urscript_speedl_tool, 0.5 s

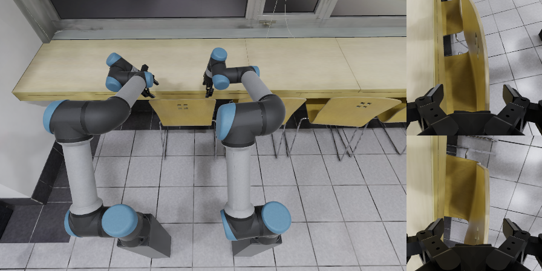R 10 942 928, -22 97 13, 16 17 -97, 85. L -289 940 927, 59 80 5, -16 17 -97, 85. Camera 1090, 0 84 54, 100 1 0

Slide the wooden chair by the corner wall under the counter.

speedl(in_tool([0.000, 0.000, -0.001, 0.00, 0.00, 0.00]), a=5) # right
rq_move(1) # right
speedl(in_tool([0.000, 0.000, 0.000, 0.00, 0.00, 0.00]), a=5) # left
rq_move(0) # left
